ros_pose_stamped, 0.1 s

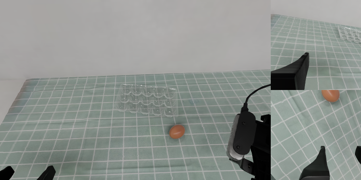R 227 -196 117, 37 11 -92, 85 -45 29, 59. L 167 284 148, 91 -12 -39, -5 -98 18, 100. Camera 86 44 489, 68 3 -74, 0 -100 -3
right_pose: {position: {x: 0.2272, y: -0.1961, z: 0.1172}, orientation: {x: 0.829, y: 0.523, z: 0.192, w: 0.053}}
right_gripper: {position: 0.0592}
left_pose: {position: {x: 0.1670, y: 0.2839, z: 0.1484}, orientation: {x: 0.834, y: 0.027, z: 0.544, w: 0.090}}
left_gripper: {position: 0.0998}

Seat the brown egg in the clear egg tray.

right_pose: {position: {x: 0.2431, y: -0.1738, z: 0.1134}, orientation: {x: 0.774, y: 0.611, z: 0.148, w: 0.071}}
right_gripper: {position: 0.0581}
